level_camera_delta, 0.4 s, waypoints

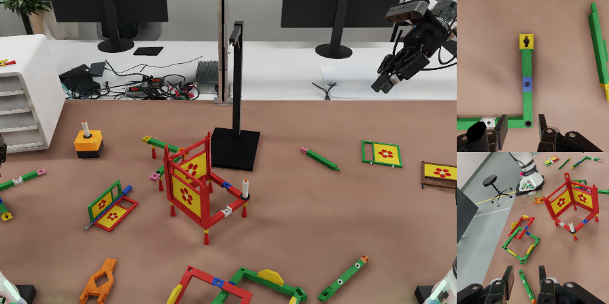R 352 408 817, -66 62 -42, -18 40 90, 30. L -683 730 881, 0 100 -2, -77 -1 -64, 38. Camera 817, 0 59 81, 100 -1 0

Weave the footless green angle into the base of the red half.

R500500500500500500499 L497503495502501500501
